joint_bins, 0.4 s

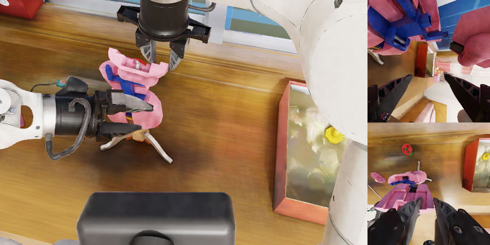R joints 63 -94 -56 -78 -109 40 -72, 383 26 377, -6 9 -99, -26 -96 -7, 28. L joints -53 -12 70 -125 -159 32 -5, 331 71 273, 21 -91 -36, 3 -36 93, 78. Camera 0 -25 854, 49 2 -87, 2 -100 -1

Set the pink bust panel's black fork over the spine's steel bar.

126 117 131 127 123 125 136 0 128 128 128 128 128 128 128 237
